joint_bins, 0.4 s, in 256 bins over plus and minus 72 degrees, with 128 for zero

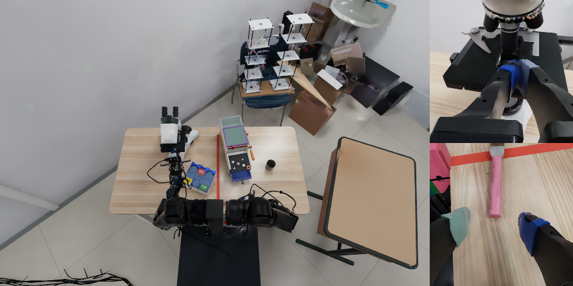R joints -1 47 -50 60 -10 27 55, 131 -118 43, 16 85 -50, 98 -18 0, 43. L joints -5 -28 17 85 -33 24 -13, 393 251 222, 98 18 -5, 18 -98 0, 0. Camera -167 -11 1354, 47 2 -88, 1 -100 -2

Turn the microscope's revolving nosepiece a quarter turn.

130 119 128 128 128 128 119 113 103 135 133 102 129 124 133 0
